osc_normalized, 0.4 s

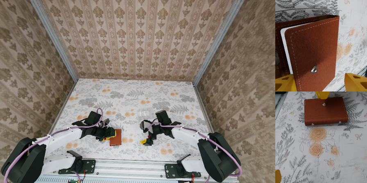R 180 -65 77, -5 84 -54, 100 6 0, 92. L 171 127 46, 6 -66 -75, 10 -74 66, 50. Camera -116 -40 837, 65 1 -76, 3 -100 1

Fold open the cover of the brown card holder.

[0.000, 0.000, 0.000, 0.000, 0.000, 0.000, -1.00, 0.000, 0.000, 0.000, 0.004, 0.000, 0.000, -0.08]
